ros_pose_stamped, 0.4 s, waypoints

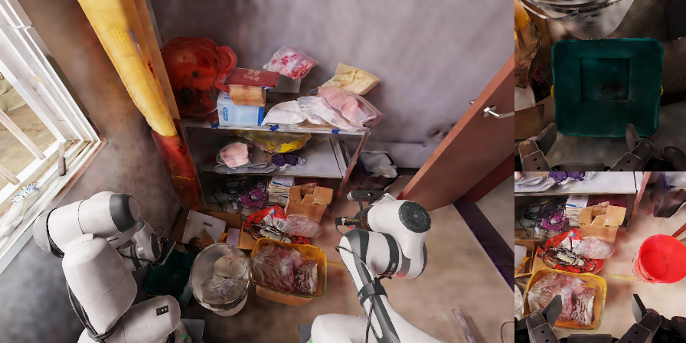R 346 -374 801, 46 -1 -89, 0 -100 1, 89. L 344 474 368, 1 -1 -100, -97 26 -1, 89. Camera -79 -31 1524, 68 2 -73, 4 -100 1
right_pose: {position: {x: 0.3455, y: -0.3742, z: 0.8014}, orientation: {x: 0.971, y: -0.001, z: 0.239, w: 0.007}}
right_gripper: {position: 0.0892}
left_pose: {position: {x: 0.3444, y: 0.4742, z: 0.3684}, orientation: {x: -0.610, y: 0.792, z: -0.004, w: 0.000}}
left_gripper: {position: 0.0890}

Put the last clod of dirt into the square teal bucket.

left_pose: {position: {x: 0.3442, y: 0.4724, z: 0.3711}, orientation: {x: -0.608, y: 0.794, z: -0.003, w: 0.003}}
left_gripper: {position: 0.0891}
